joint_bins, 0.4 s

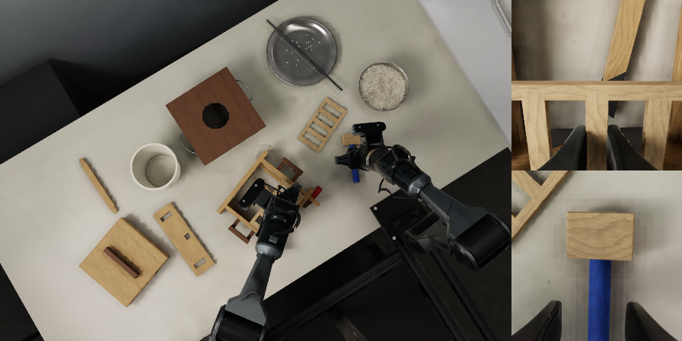R joints 8 83 -32 1 30 32, 248 -272 60, 26 0 -97, -43 -89 -12, 37. L joints -46 112 -82 -1 62 -74, 233 -13 81, 2 -4 -100, 36 -93 4, 11. Camera 247 52 1331, 8 -5 -100, -52 -86 0

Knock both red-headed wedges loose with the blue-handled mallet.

127 128 128 129 128 128 97 127 128 128 128 128 128 0
